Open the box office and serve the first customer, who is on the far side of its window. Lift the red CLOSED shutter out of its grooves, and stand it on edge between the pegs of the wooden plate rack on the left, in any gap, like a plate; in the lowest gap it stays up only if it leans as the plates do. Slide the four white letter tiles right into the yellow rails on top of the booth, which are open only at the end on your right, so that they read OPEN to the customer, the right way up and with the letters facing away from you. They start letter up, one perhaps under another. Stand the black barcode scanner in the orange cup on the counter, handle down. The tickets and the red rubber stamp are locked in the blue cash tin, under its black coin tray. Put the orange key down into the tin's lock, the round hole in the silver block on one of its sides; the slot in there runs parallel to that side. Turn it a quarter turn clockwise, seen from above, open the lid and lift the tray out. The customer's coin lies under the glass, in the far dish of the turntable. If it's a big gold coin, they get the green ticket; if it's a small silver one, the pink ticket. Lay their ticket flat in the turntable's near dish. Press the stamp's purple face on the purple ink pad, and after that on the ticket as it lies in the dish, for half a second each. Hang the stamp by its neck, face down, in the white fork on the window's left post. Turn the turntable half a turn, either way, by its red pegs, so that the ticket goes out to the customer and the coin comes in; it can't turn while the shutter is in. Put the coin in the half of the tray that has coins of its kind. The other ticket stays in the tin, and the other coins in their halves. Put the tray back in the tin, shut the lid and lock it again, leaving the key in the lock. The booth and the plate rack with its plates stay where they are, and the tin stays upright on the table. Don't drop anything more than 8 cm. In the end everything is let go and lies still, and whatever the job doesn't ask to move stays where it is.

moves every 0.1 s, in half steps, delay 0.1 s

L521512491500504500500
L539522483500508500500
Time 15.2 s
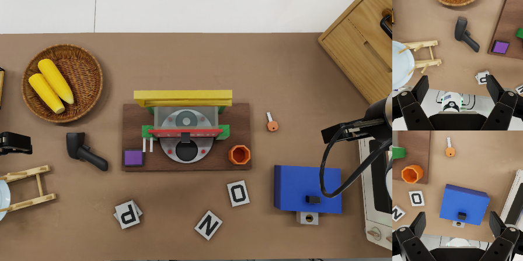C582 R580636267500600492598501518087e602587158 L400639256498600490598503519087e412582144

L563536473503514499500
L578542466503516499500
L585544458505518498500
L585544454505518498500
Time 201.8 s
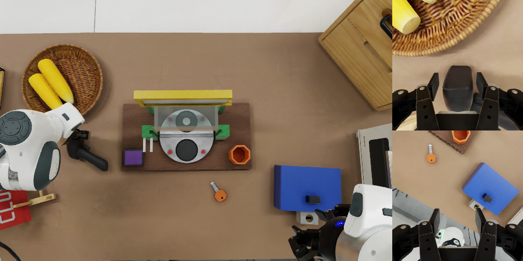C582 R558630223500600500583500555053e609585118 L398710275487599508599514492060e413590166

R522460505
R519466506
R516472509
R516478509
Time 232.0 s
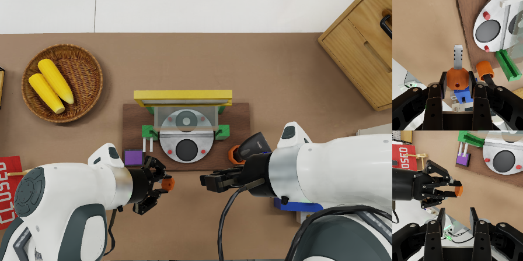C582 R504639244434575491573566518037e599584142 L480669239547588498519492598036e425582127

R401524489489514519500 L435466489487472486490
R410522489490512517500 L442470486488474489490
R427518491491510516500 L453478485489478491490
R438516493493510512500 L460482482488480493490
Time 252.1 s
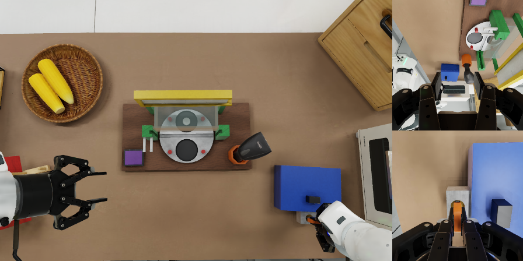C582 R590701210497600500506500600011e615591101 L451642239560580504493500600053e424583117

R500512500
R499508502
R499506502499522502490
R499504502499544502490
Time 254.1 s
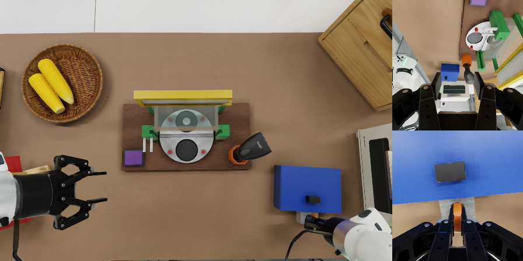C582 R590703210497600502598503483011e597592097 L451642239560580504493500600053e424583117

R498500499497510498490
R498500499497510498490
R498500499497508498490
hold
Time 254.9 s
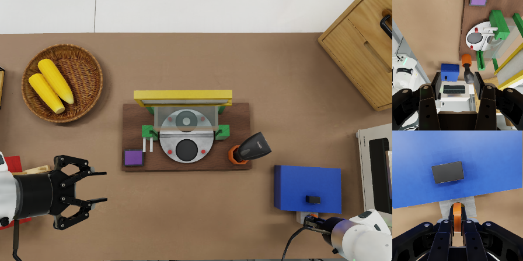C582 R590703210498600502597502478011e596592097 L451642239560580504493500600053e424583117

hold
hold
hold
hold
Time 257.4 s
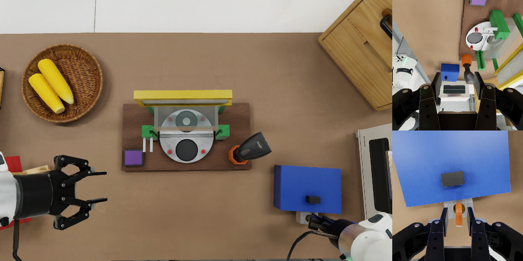C582 R590692214500599513598503481040e596597090 L451642239560580504493500600053e424583117

R506500522538486494508
R507508516532488495507
R507510508523490496500
R507508508520492497507
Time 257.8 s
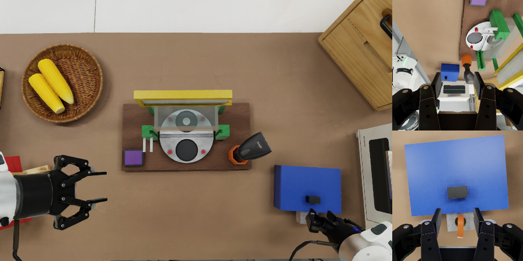C582 R590691218501595530599503487049e597602083 L451642239560580504493500600053e424583117

R505506512520492497507
R503508515523490496507
R505508516524490495500e276620467
R521506516520496493500e290612475
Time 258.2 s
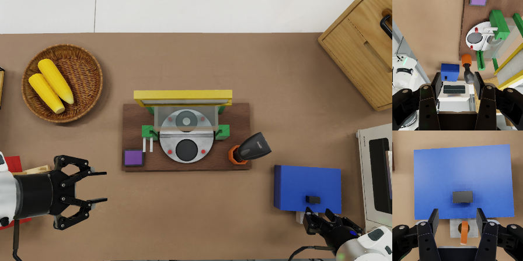C582 R587692219497593538599507492056e590607079 L451642239560580504493500600053e424583117

R533504514515498490500e332594485
R532504504508500490500
R517500498503498495500
R500502496
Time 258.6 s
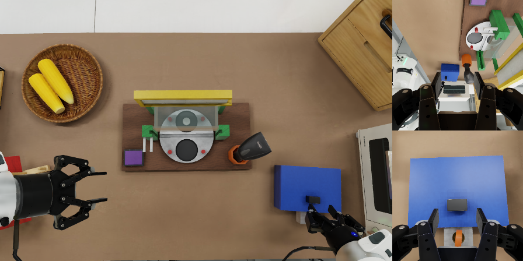C582 R591692221502590544600502492056e572616077 L451642239560580504493500600053e424583117

R497506494
R496508495
R502506497e491502504
R504502500e494498506
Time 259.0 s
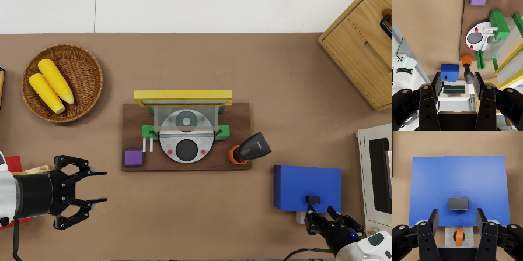C582 R590692221500590544600503494056e570618076 L451642239560580504493500600053e424583117

R504500500
hold
hold
hold
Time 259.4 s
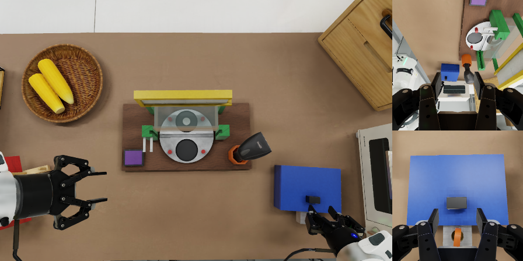C582 R591692221501590544600502494056e569619076 L451642239560580504493500600053e424583117

hold
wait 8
R499514506
R499528513
R501538519
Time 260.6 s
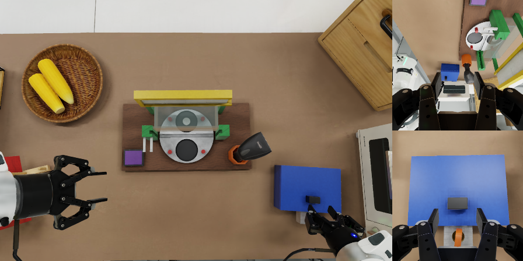C582 R590693221500590544600503494056e569618077 L451642239560580504493500600053e424583117

R506542522
R506540522
R505536519e495452550
R504530518e493460546
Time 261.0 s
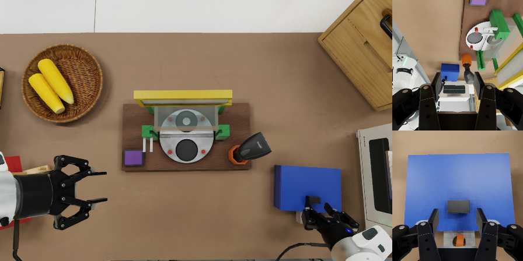C582 R590697223501590544600503493056e568615080 L451642239560580504493500600053e424583117

R504526518
R505520519
R504520518
R502518517
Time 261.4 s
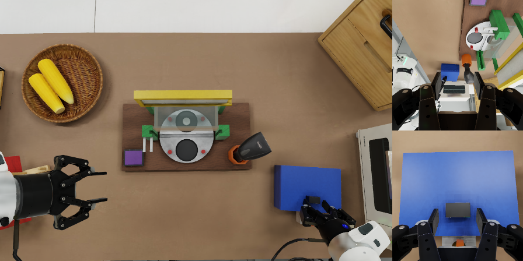C582 R591701224500590543600503493056e566612085 L451642239560580504493500600053e424583117

R501514514
R503510511e498480524
R503506511e497486519
R504504509
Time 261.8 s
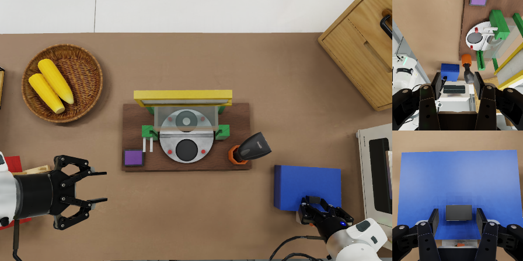C582 R590702225500590543600503493056e567610087 L451642239560580504493500600053e424583117

R505502507
R505502507
R503502506
R503502504
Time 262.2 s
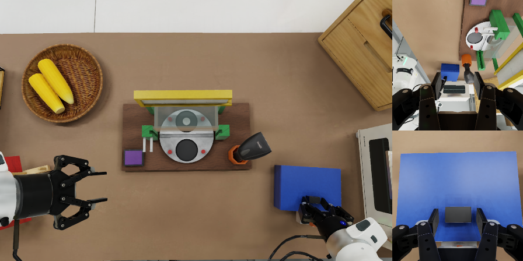C582 R591702225500590544600503494056e566609088 L451642239560580504493500600053e424583117

hold
hold
hold
hold
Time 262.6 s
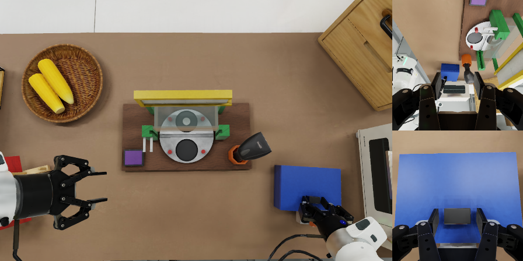C582 R591703226501590544600503494056e566608089 L451642239560580504493500600053e424583117

hold
hold
R500498500500502500460
R500498500500502500460
R500498500500502500460
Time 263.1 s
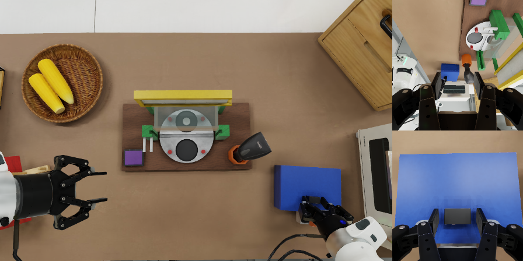C582 R591703226501590544600503494047e566608089 L451642239560580504493500600053e424583117

R500500500500502500461
R501500498500502500465
R501500498500502500465
R501500498500502500464
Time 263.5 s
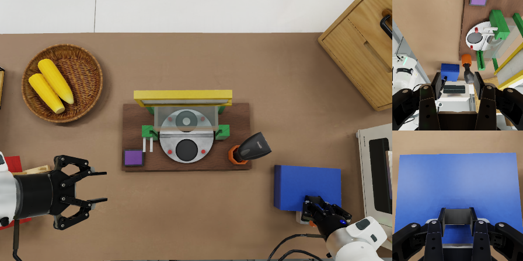C582 R591703226501590544600503493035e565608090 L451642239560580504493500600053e424583117

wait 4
R501490503488502500490
R502482505478500502490
R502474508470500501490
R503466511464498503490
R504464514463498505490
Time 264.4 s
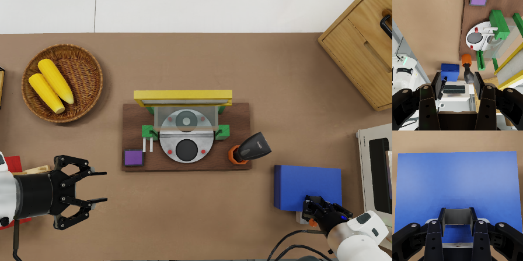C582 R591701226501594533600501493035e562608094 L451642239560580504493500600053e424583117

R503464515461498504490
R504464518460498505490
R504464518460498505490
R504466521460498505490
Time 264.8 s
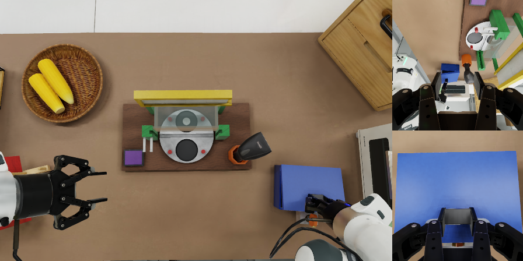C582 R591697228500599516600501493035e560603105 L451642239560580505493500600053e424583117

R504466523460498505490
R505466524460498505490
R504468525460498505490
R505468528460498505490
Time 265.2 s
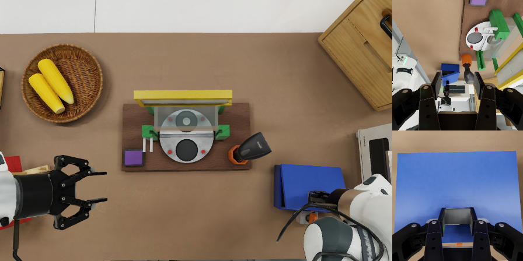C582 R591693230499600500600501492035e562598117 L451642239560580505493500600053e424583117

R505470528459498507490
R506472531459498507490
R506472531459498507490
R507474533459498507490
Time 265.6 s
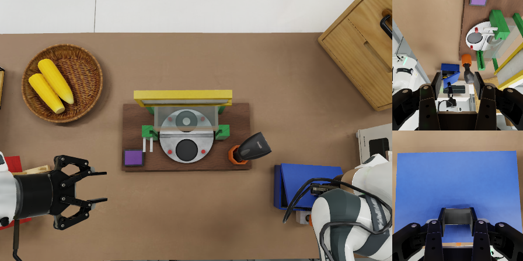C582 R591689233498598480600500493035e571591133 L451642239560580504493500600053e424583117

R506474535461498508490
R506476538461498508490
R505478537463498509490
R506480535474498511490
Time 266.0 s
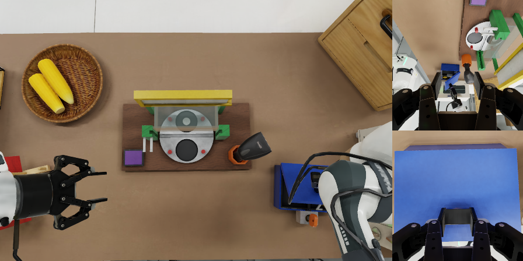C582 R592687235500593463600497493035e585587146 L451642239560580504493500600053e424583117

R505480540475500516490
R506482542471502516490
R503482548467502514490
R503486548461500513490
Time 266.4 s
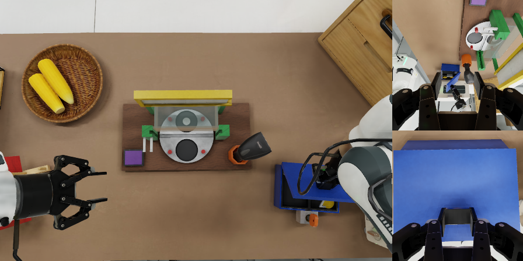C582 R592685238498587452600498493035e614588160 L451642239560580504493500600053e424583117

R501488548459498512490
R501490548457498511490
R500492546457498508490
R500494546458498506490
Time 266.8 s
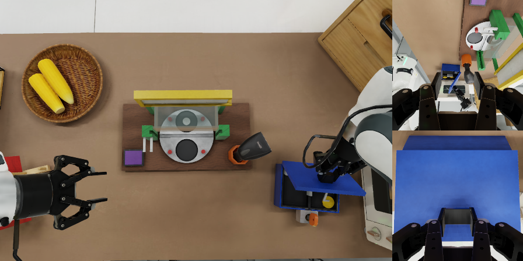C582 R593683243494576435600501492035e629601178 L451642239560580504493500600053e424583117

R500496546458496506490
R500500546458496506490
R499502538468496505490
R498504536470496504490
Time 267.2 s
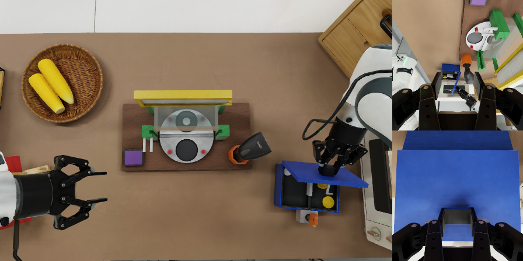C582 R593682248493563423600502493035e630614192 L451642239560580504493500600053e424583117

R499506534473498503490
R499506531473498503490
R499508531474496502490
R499508531474496502490
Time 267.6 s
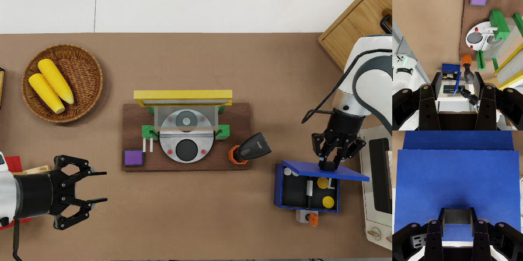C582 R594682251492554416600502492035e627625201 L451642239560580504493500600053e424583117

R499510531474496502490
R497510526478496502490
R496510520486496501490
R497508514491496500490
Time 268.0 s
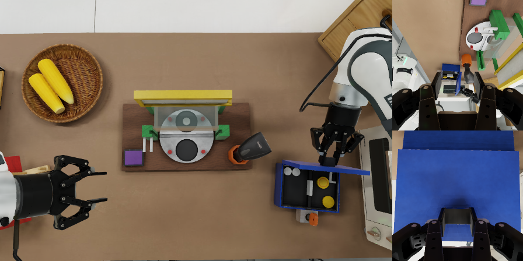C582 R594682253492545411600503492035e621635208 L451642239560580504493500600053e424583117

R496508511
R495508509
R494508506
R495508504
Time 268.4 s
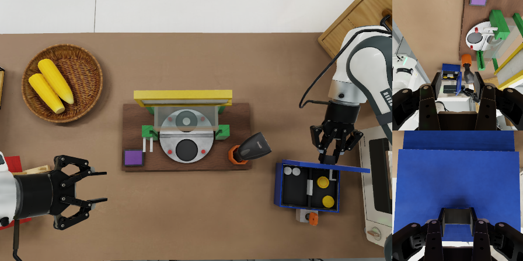C582 R594682254492543410600502492035e618640210 L451642239560580504493500600053e424583117

R496506503
R499506502
R500506500
R502506501
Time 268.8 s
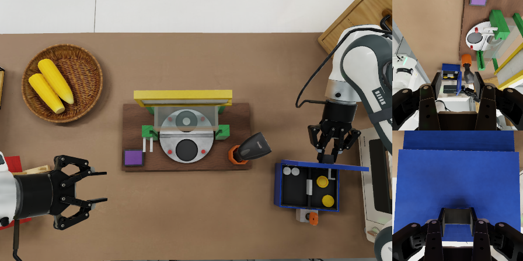C582 R593682255494543410600503494035e616641211 L451642239560580504493500600053e424583117

R503506499
R503506499
R503512504503500499490
R501520507507498499490
R501524514510498499490
R501528519514498499490
R502528526517498498490
R502530529520498497490
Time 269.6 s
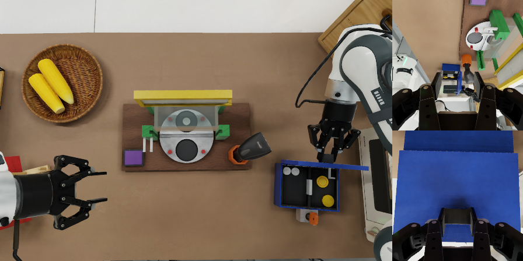C582 R593683256494545411600503495035e615641211 L451642239560580504493500600053e424583117

R502528526519500499490
R501526528520500497490
R502522526522500498490
R501518523520500497490
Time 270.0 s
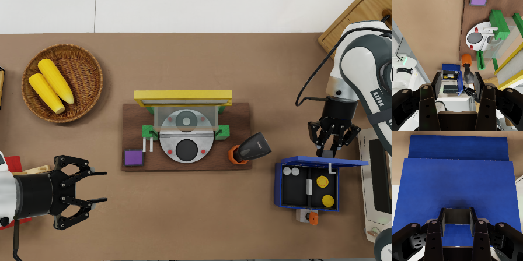C582 R593684259494551414600503495035e615639211 L451642239560580504493500600053e424583117

R500514516515500497490
R501512510510500499490
R502510505509500500490
R500508504507500499490
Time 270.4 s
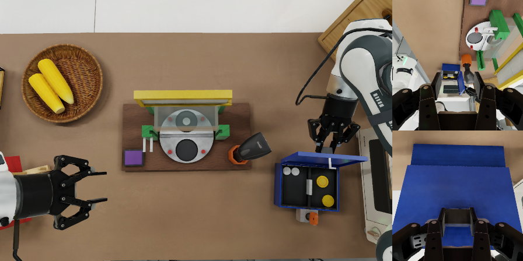C582 R594685260495554416600502495035e615638210 L451642239560580504493500600053e424583117

R500508504507500499490
R501508503507500499490
R501508503505500498490
R501506498
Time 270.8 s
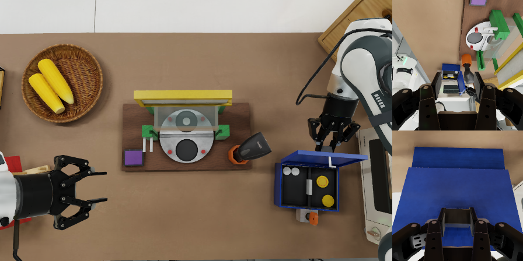C582 R594686261494557418600502495035e616637210 L451642239560580504493500600053e424583117

R500504496
R499502493
R499502493
R499502493
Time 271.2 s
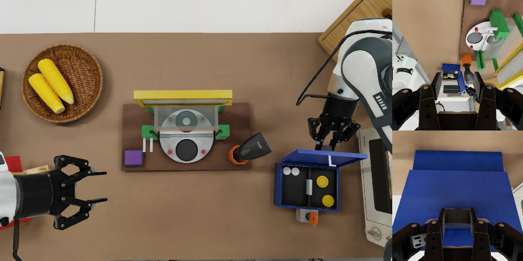C582 R594686262494558419600502495035e617636209 L451642239560580504493500600053e424583117

R499502493
R499502493
R499502493
R499502493496498500520
R499502493496498500520
